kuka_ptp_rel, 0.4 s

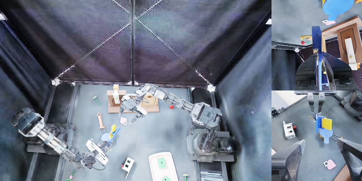R joints -28 13 -11 53 78 -87, 68 27 292, -60 53 -61, 63 77 4, 60. L joints -34 -3 33 52 67 72, -38 113 175, 58 -46 -67, 64 77 3, 4. Camera -240 -37 1267, 44 1 -90, 4 -100 1

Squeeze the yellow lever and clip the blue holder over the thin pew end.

R: PTP_REL {A1 0.01, A2 0.06, A3 -0.09, A4 -0.02, A5 0.02, A6 0.04}
R: GRIP(60.2)
L: PTP_REL {A1 -0.14, A2 0.08, A3 0.07, A4 0.03, A5 0.16, A6 -0.39}
L: GRIP(0.0)
